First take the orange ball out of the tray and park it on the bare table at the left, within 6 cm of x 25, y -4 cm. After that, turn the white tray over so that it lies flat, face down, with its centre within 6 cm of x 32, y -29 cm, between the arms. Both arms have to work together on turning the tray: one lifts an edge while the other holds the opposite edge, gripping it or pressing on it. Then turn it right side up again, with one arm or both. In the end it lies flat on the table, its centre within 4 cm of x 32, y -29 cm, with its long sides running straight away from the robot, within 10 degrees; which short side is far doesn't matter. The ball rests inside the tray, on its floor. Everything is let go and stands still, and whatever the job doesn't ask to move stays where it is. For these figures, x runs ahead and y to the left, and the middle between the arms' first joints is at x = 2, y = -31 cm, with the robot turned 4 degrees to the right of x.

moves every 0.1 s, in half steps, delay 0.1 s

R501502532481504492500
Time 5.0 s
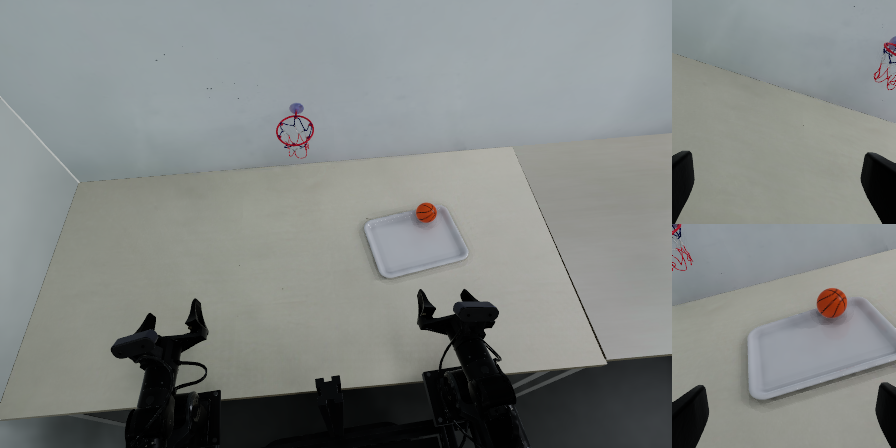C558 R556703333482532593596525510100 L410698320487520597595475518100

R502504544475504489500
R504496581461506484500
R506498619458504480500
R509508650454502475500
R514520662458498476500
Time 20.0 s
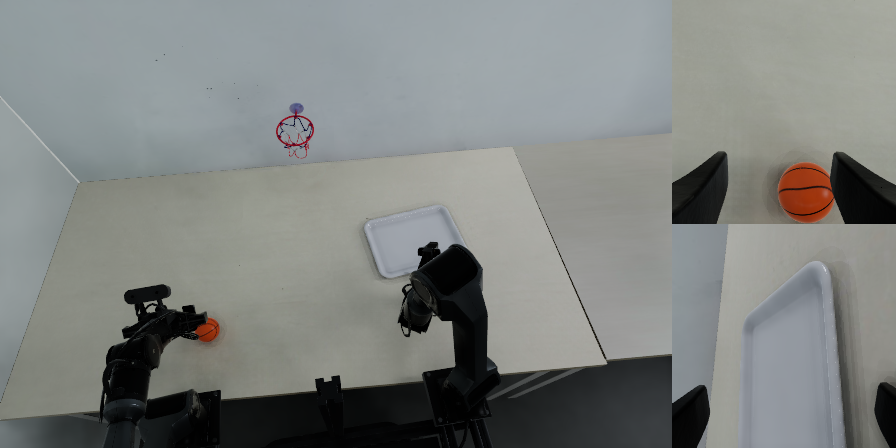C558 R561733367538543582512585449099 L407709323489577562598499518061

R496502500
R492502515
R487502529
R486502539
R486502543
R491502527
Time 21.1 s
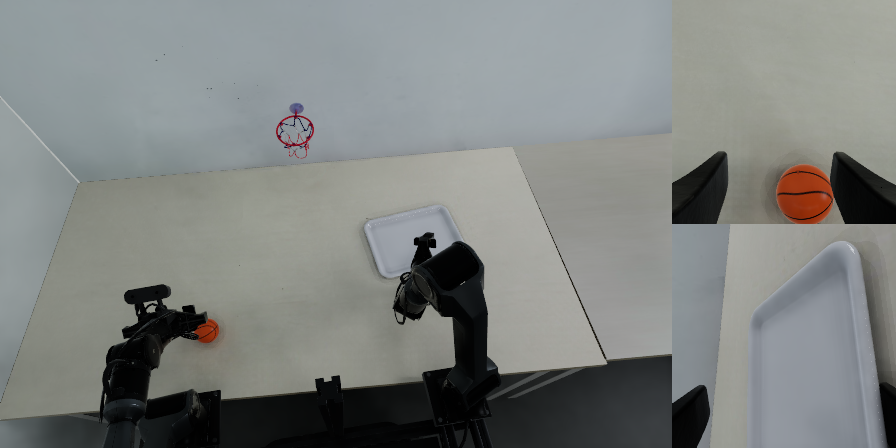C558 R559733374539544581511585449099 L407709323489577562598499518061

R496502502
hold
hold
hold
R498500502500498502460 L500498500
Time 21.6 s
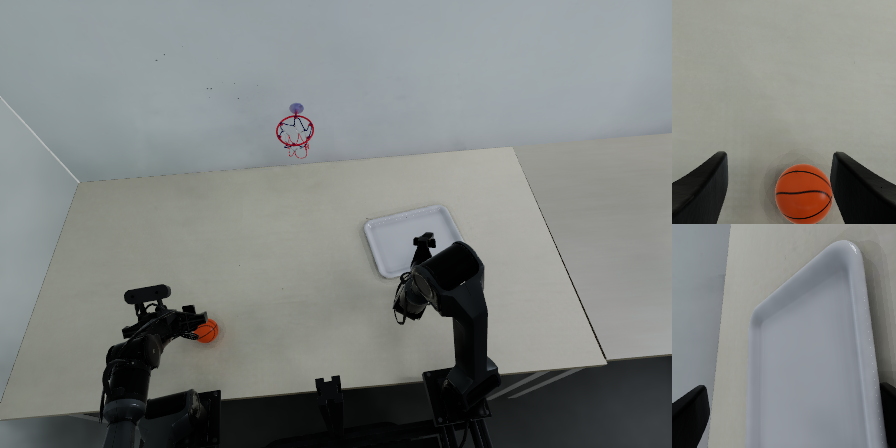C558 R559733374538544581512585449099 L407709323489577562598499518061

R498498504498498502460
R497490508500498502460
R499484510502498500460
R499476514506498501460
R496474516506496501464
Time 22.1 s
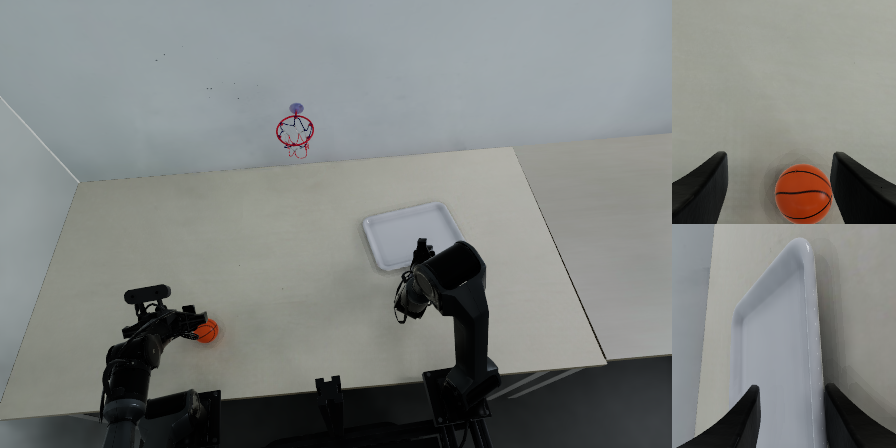C558 R559736374536549579512582444029 L407709323489577562598499518061

R496472516506496501480 L522502516504512500500
R496472516506498501493 L545508533508524501500
R488466521502492498493 L562512544512530499500
R478462524496486498493 L568512547514530499500
R463450530487474493493 L570510547514530497500
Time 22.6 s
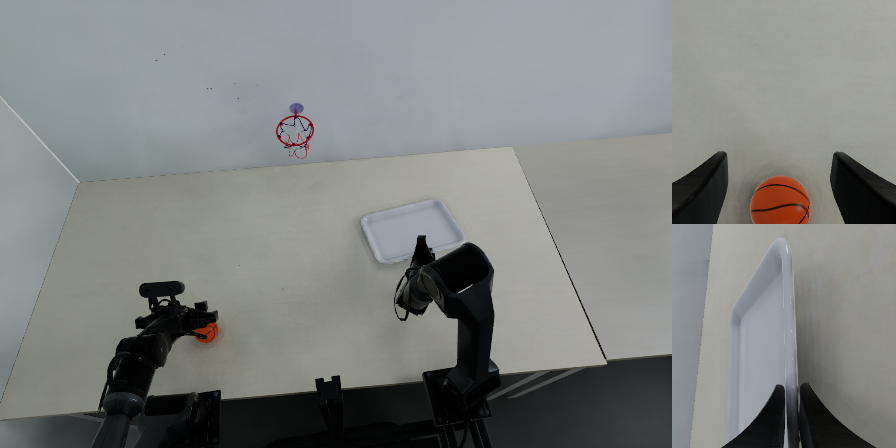C558 R557734375533552579516579441007 L416711329499575567600499503061

R452440535481464490493 L572510545516530498500
R450438537479458488493 L572508541516530498500
R454438536479456488493 L574508540517528496500
R461440532483454488493 L590508543517532492500
R463442530487452489493 L604510549519536490500
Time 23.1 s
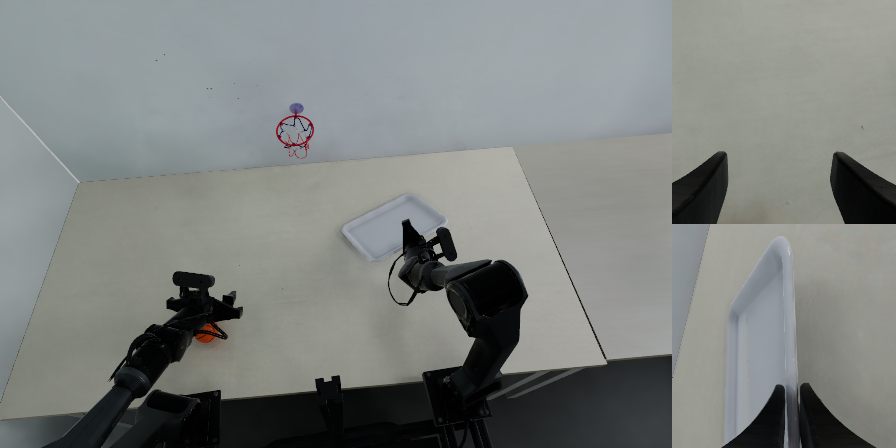C558 R548727381513565575541565436007 L431714338516568572598498480061

R467446531491450491493 L586506541517528492500
R467448531493448491493 L563500530515520493500
R465450533495438491493 L560498528513520495500
R462452534497428494493 L569498531515522495500
R467458527500440498493 L579498536515526495500
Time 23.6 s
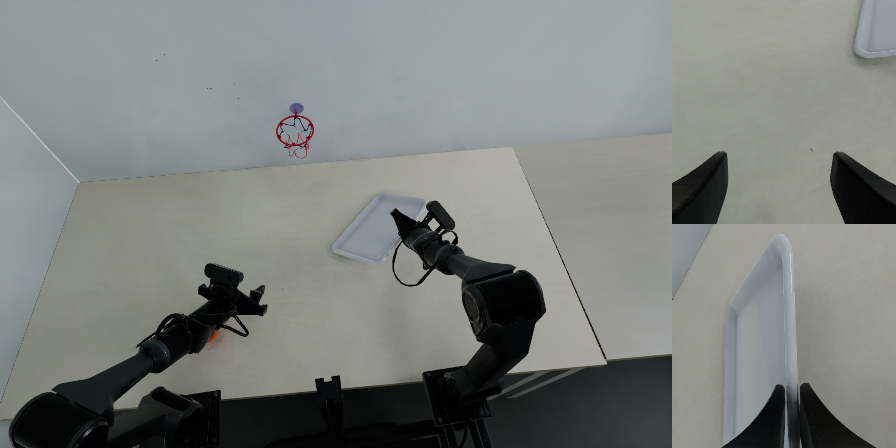C558 R542721387488573567570554454007 L446718344531563571593496462061

R474462522504454500493 L582496540517528496500
R478470520504458502493 L580496542515530495500
R478474524503454506493 L582498540515532495500
R473476525505450511493 L581506538510534497500
R468482521505446515493 L581512536508534499500
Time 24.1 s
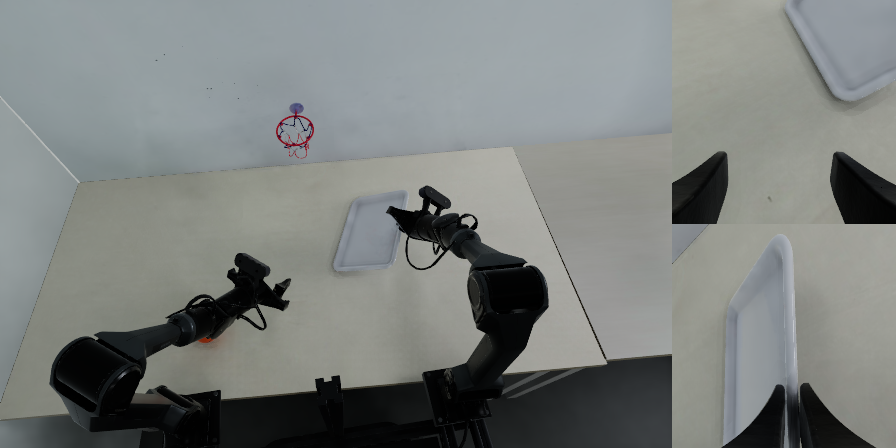C558 R539720390466575557583552482007 L462720352547557567583499444061

R464490515504446519493 L575522534506534499500
R465496509504446522493 L573528531504534498500
R464504502501446526493 L567536531502534500500
R464510498501446528493 L563540530500532500500
R463520490497446528493 L557544532500532500500
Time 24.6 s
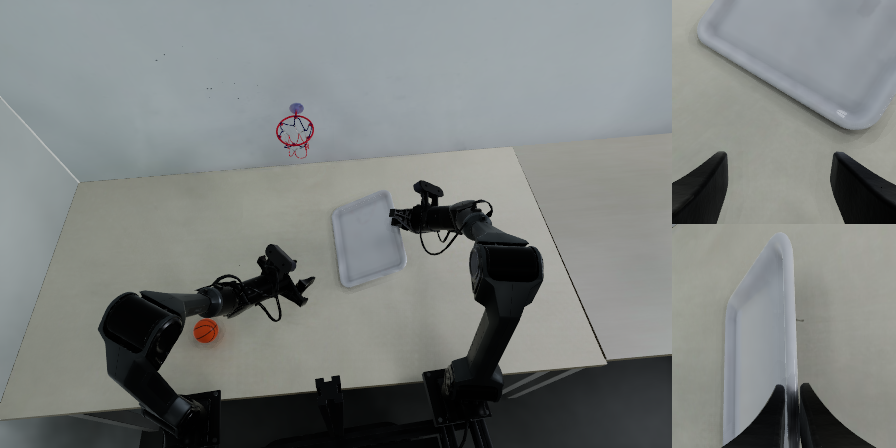C558 R536724393442571540580560510007 L475728357560558555568500427061

R465526484497446528493 L555546530498532498500
R470524481496454524493 L546538525498528498500
R476520480498460520493 L536528520500522498500
R481506484501474514493 L519512514500512498500
R487496489501484508493 L509500509502506496500
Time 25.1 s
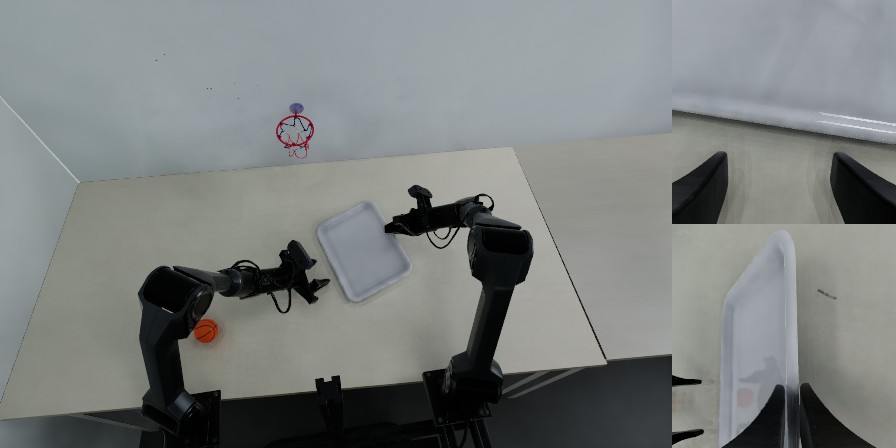C558 R531732391422561517563572529007 L485739362569560540551499414061

R491488493504492504493 L503492508
R492486497504494504493 L501490508
R492486497504494504493 L501490508
R492486497504496504493 L501490508
R492488497 L499492506
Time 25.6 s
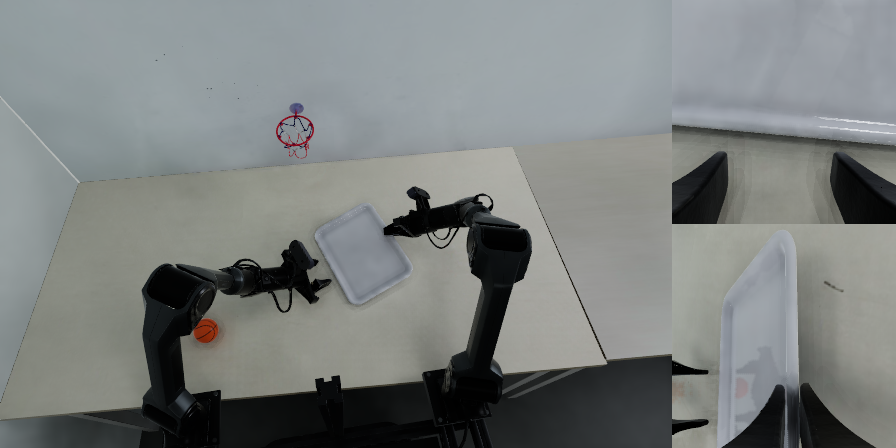C558 R531733390422560515561573531007 L485739362570559540550498414061

R494488499 L500494504
R496490500 L500496502
R496492502 L500496502
R496492502
R498494502
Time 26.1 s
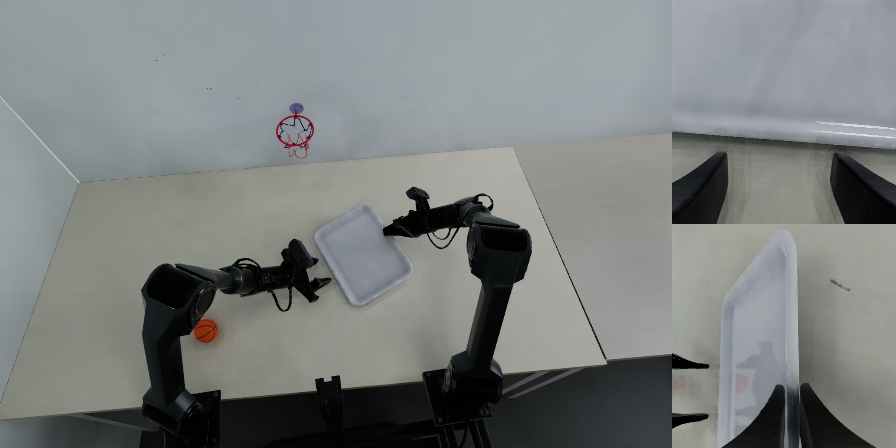C558 R531732390421560514560572533007 L485739363570559540551498414061

R498494502
R498494502
R498494502
R498496500
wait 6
L510516505
L517532510
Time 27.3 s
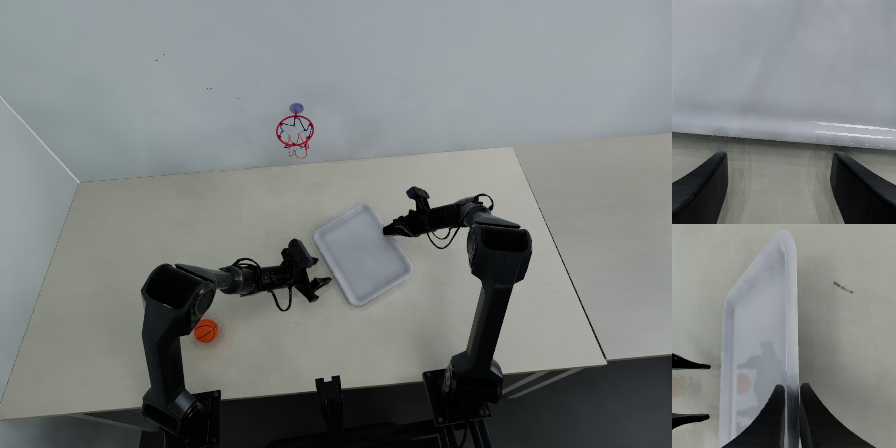C558 R530732390421559514560573533007 L485738363571558540550499414061

R498498500498500498493 L527538513
R498496500500500496493 L531538513
R496486498505500490493 L531526511
R494480495510498483493 L529516511
R483464488515498471493 L520514506
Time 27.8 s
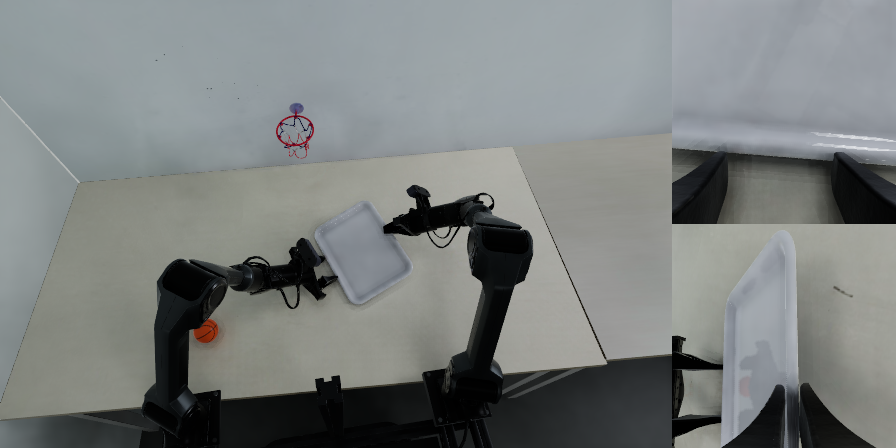C558 R531729391423562517563570534007 L491742367571557541550500413061

R470452481520496464493 L512516501
R457442472525496454493 L508516499494498503500
R451438467525496450493 L508514499494496501500
R443440462525496446493 L508514499
R440444460527496446493 L508514497
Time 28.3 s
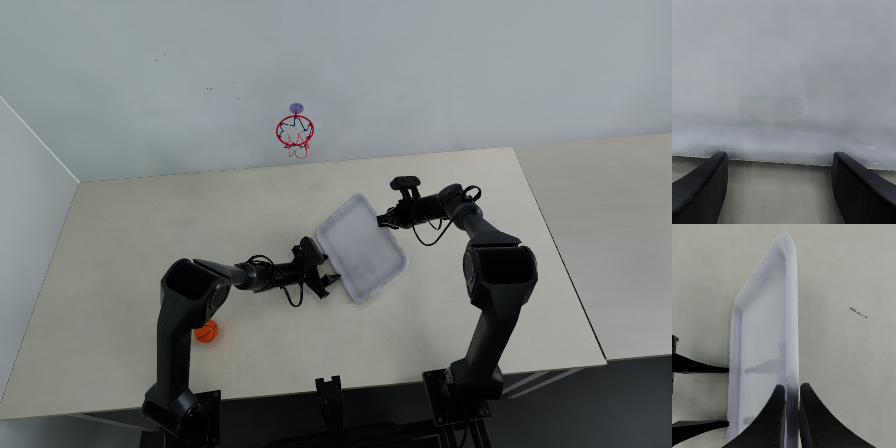C558 R525716388442576529579544543007 L492743367571558541550500413061

R436450455527496446493 L508514499
R432456453527498446493 L508514499
R428464453527498446493 L506514501
R422468452528498444493 L504514502
R418476452530498445493 L504514502
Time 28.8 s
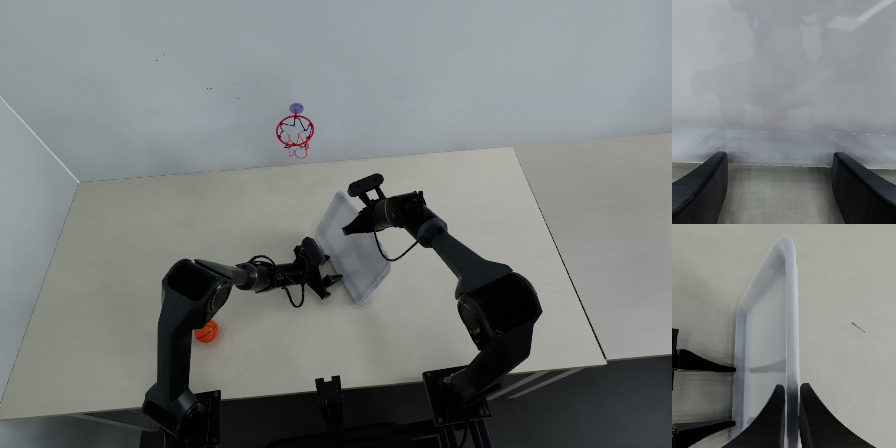C558 R510702379475585546587499549007 L493743367571557540549500413061

R418480452530498445493 L504514504
R414488455533498447493 L502516502496496504500
R410494459533498449493 L500516500
R421500468530498459493 L498518500496498504500
R432504479525496468493 L500516500
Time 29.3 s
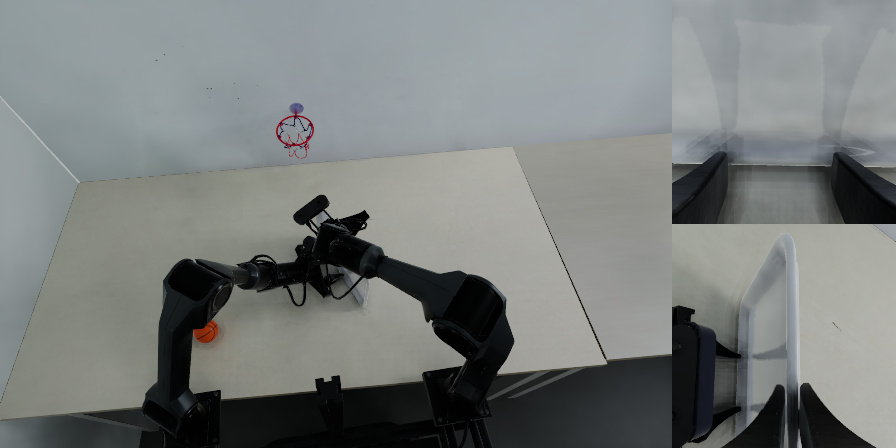C558 R496698368505580560580461546008 L494742368571557541550500413061

R450504493516492483493 L464498478
R464502500511490493493 L430478457
R469502505508480497493 L390472431
R469502507511472495493 L367468418
R469504505511462493493 L364468412
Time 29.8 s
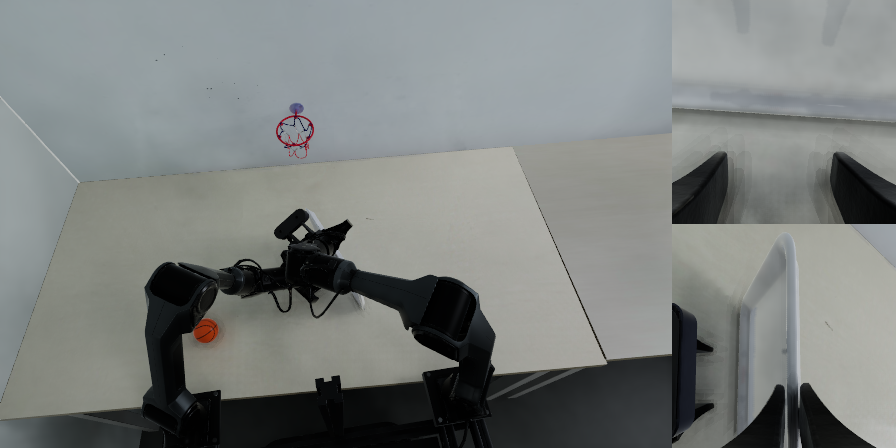C558 R491698364512575565574450544008 L478740360569559541552498415061

R470504501511456491493 L368468410
R472504503513456491493 L384458416502506498500
R474504503511458491493 L397452419502506498500
R473504505511468491493 L439466442
R475504508509476493493 L478484462
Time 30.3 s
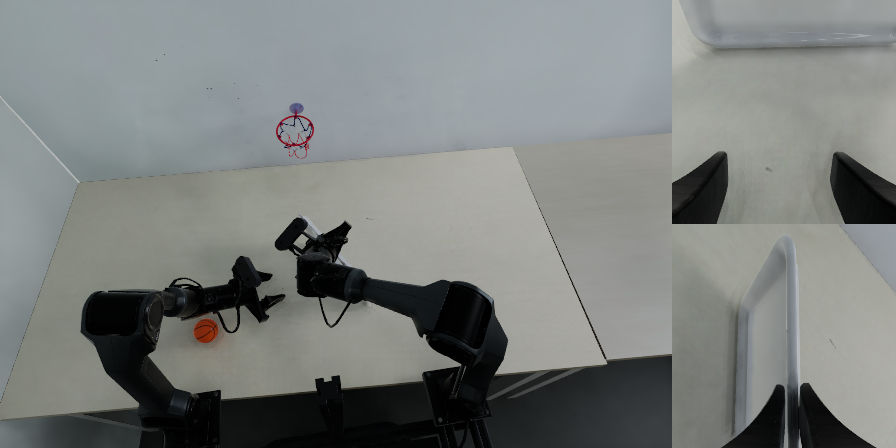C558 R490699362503573569565447554007 L453731347569558542552500415061

R475502510507480495493 L500496478
R475502510507482495493 L504498484
R475502512507482495493 L504498484
R475502512506482497493 L503498486
R477502510506484497493 L503498488
